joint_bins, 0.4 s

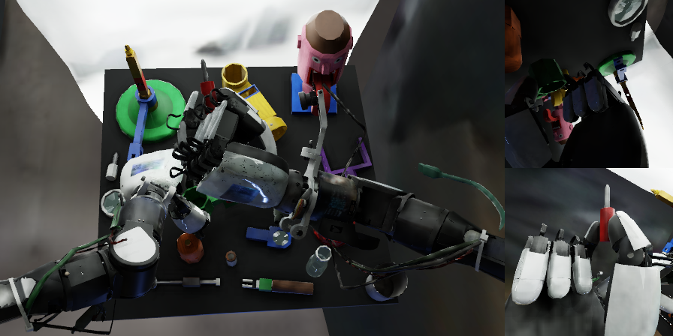R joints -18 -65 53 -35 46 -120, 454 36 317, 73 51 -45, 28 -83 -48, 14, tips 43 86 59, 44 47 64, 24 70 -1, 38 69 -17, 50 68 -32. L joints 27 -64 44 81 59 -60, 413 78 62, 6 -62 -78, 93 31 -17, 42, tips 22 -101 77, 22 -31 79, 20 -72 15, 37 -71 4, 53 -69 -8. Camera 150 -3 854, 37 -2 -93, -3 -100 0

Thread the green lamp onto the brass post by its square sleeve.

123 89 167 136 134 99 0 128 128 128 128 128 128 128 128 128 128 128 128 128 128 128 133 157 129 101 95 133 0 128 128 128 128 128 128 128 128 128 128 128 128 128 128 128
